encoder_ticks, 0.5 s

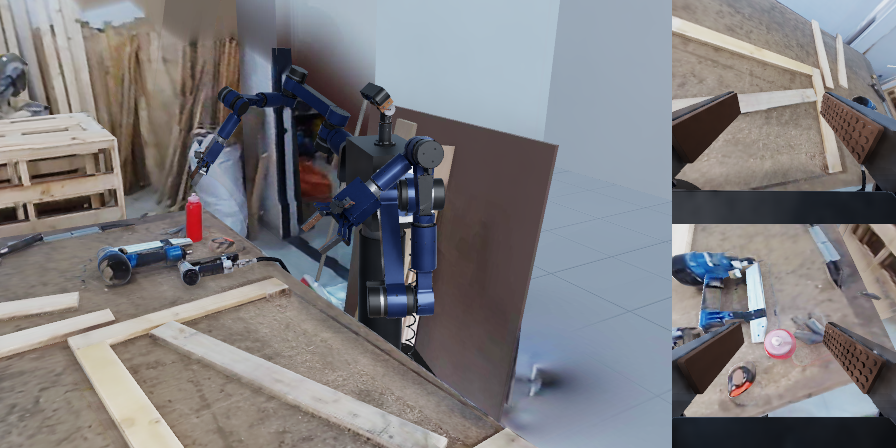R joints 21 12 -105 86 72 49, 562 -375 228, 59 -1 -81, -1 -100 0, 75. L joints -92 -62 -141 98 -128 142, 326 524 317, 78 -2 -62, 29 -87 39, 74. Torso joints 30. Base. Camera 622 1813 841, -25 -91 -34, -96 27 0
2291,2180,849,3024,2867,2608,75,996,1345,443,3165,596,3661,74,30,0,0,2048

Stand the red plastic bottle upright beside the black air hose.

2275,2198,862,3026,2858,2608,75,996,1345,443,3165,596,3661,74,30,0,0,2049
